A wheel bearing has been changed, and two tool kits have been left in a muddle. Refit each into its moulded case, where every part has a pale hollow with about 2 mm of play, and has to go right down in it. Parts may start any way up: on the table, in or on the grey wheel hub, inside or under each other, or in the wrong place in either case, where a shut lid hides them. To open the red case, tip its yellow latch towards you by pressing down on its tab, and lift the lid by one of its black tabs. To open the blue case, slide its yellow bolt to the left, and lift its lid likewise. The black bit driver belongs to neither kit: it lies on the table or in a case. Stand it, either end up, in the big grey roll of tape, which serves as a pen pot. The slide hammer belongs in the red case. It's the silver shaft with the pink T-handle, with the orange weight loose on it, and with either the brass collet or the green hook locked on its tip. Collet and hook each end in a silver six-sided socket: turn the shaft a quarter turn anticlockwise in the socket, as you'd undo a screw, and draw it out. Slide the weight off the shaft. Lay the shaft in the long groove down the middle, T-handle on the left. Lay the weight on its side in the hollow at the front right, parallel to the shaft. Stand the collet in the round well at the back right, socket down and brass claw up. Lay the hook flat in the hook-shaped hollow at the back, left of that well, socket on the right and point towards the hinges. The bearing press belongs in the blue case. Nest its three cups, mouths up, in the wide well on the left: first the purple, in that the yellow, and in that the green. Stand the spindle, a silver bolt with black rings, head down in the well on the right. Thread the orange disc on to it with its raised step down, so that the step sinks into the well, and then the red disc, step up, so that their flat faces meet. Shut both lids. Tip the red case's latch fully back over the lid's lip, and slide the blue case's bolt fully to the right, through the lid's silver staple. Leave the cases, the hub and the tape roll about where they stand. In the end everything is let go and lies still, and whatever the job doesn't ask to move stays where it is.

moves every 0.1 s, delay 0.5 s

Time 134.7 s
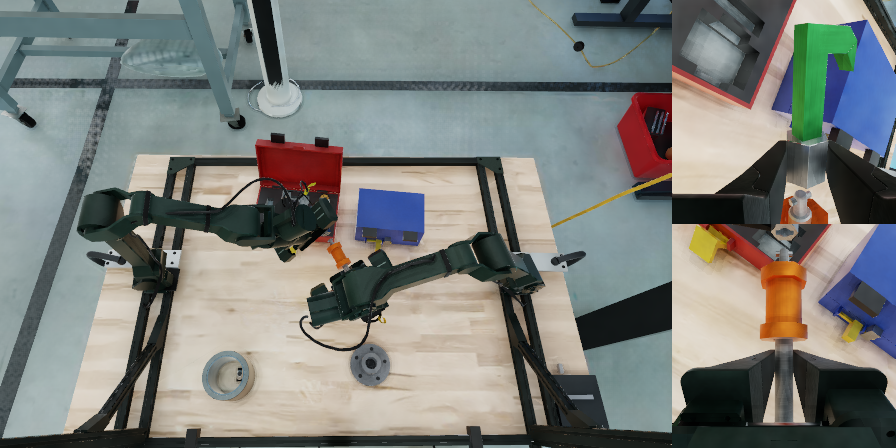C564 R506726329490580559586477546014 L492722355559571540565430529020

L490510524490484504490
L483517539484471507490
L479521547480464509490
L477524552479459509490
L477523551480458508490
L480520544485463507490
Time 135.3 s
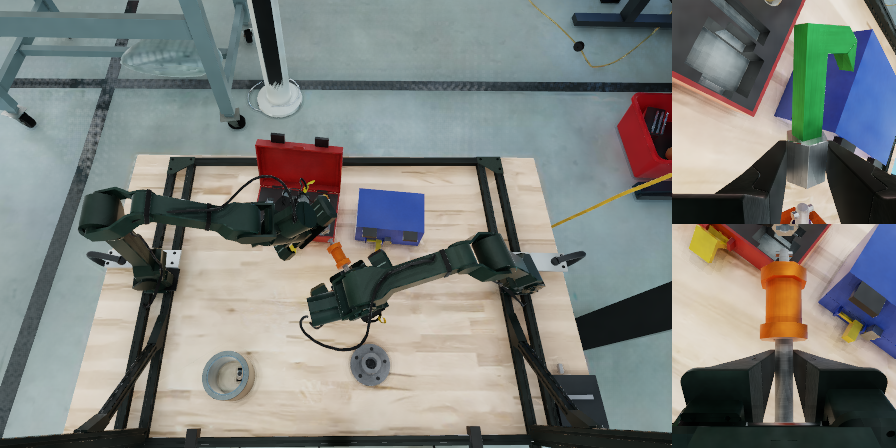C564 R506726329490580559586477546014 L490725359553575541563434540020

L483517537488468506490
L491517521493481504490
L497517509497491501490
L500511501
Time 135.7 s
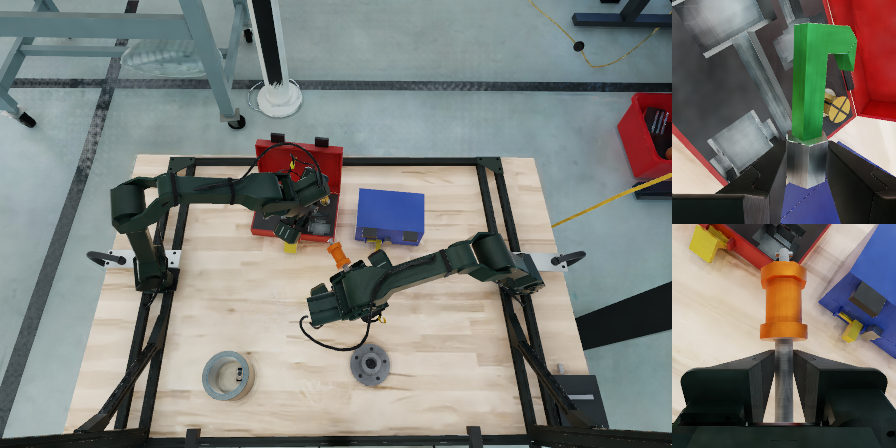C564 R506726329490580559586477546014 L481733379520590538536457583020

L500504500
hold
hold
hold
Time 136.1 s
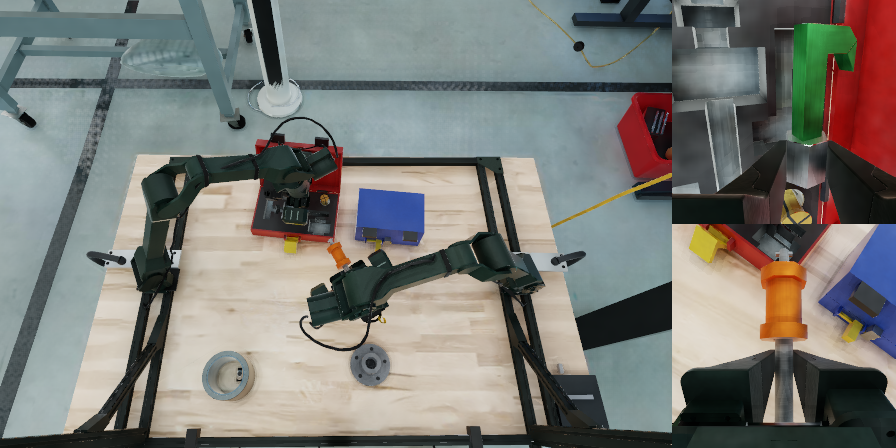C564 R506726329490580559586477546014 L477741388504595532510468594020

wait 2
L500502500
L500504500
L500505500
L500506500
L500509500
L499512500
L500508500
